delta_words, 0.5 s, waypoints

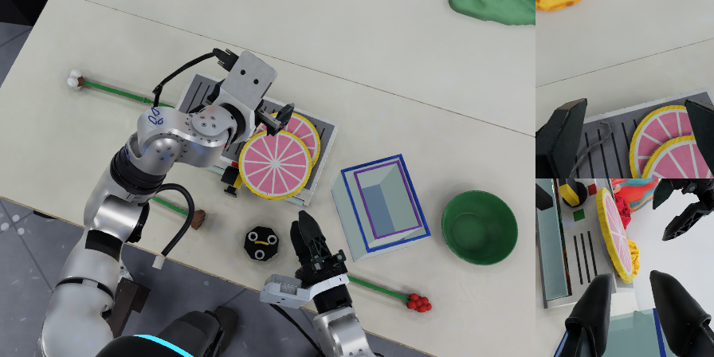R 46 713 130, -36 7 93, 27 -95 17, 28. L 1 663 307, 49 58 65, 79 1 -61, 70. Camera 827, 0 96 26, 100 0 0

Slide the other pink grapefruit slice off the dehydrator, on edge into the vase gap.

R left 34 down 17 away 10 tipaway 11 ccw 7 tipright 15 open 1 L left 1 down 1 away 1 tipaway 0 close 1
